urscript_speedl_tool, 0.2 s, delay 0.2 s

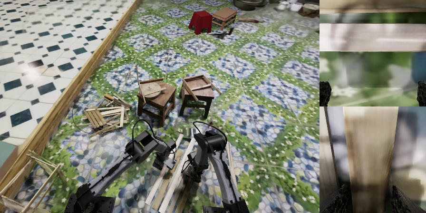R 261 1117 312, 0 100 1, 88 0 -47, 46. L 45 1089 403, -1 100 0, -47 0 -88, 89. Camera 843, 3 76 65, 100 -3 0

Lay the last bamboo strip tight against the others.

speedl(in_tool([0.035, 0.073, 0.004, -0.01, 0.01, -0.43]), a=5) # right
rq_move(134) # right
speedl(in_tool([0.000, 0.000, 0.000, 0.00, 0.00, 0.00]), a=5) # left
rq_move(13) # left
